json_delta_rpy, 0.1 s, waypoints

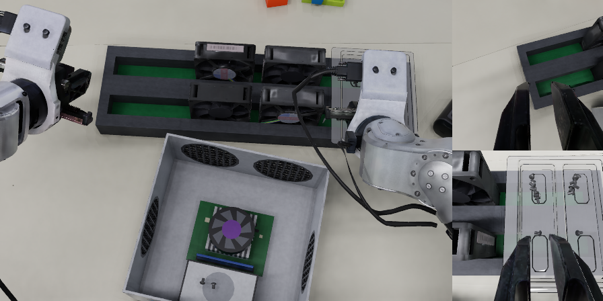R 392 -127 73, 66 -2 -75, -2 -100 1, 16. L 385 219 154, 69 -23 -69, -31 -95 1, 17. Camera 89 35 721, 34 1 -94, 4 -100 0

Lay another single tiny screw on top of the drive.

{"right": {"position": {"x": 4.2, "y": -0.9, "z": -8.2}, "rotation": {"roll": 0.4, "pitch": 0.0, "yaw": -0.5}}, "left": {"position": {"x": 0.5, "y": 0.1, "z": -0.1}, "rotation": {"roll": 0.1, "pitch": -0.1, "yaw": 0.1}, "grip": 0.22}}
